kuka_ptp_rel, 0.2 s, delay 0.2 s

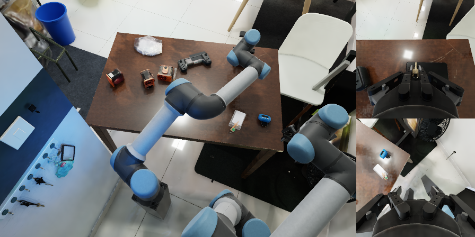R joints -204 -115 106 -80 -90 18, 332 -252 305, -2 1 -100, -68 -74 1, 85. L joints -202 -26 31 -116 -75 -34, 958 84 74, 42 11 -90, 26 -97 0, 15. Camera -133 31 1195, 41 18 -89, 40 -91 0

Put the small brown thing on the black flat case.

L: PTP_REL {A1 0.02, A2 -0.05, A3 0.10, A4 -0.05, A5 -0.01, A6 0.02}
L: GRIP(0.1)
